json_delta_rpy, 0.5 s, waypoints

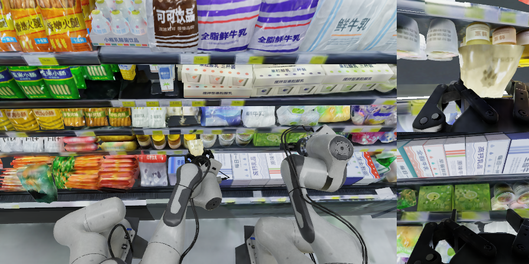R 350 -425 605, 48 -1 -88, -3 100 -2, 87. L 383 3 453, 88 26 -41, -29 96 -1, 68. Camera -134 -28 1462, 52 2 -85, 7 -100 2

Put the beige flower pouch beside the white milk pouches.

{"left": {"position": {"x": -0.5, "y": 93.9, "z": 139.5}, "rotation": {"roll": 0.3, "pitch": 1.1, "yaw": -11.3}, "grip": 0.31}}
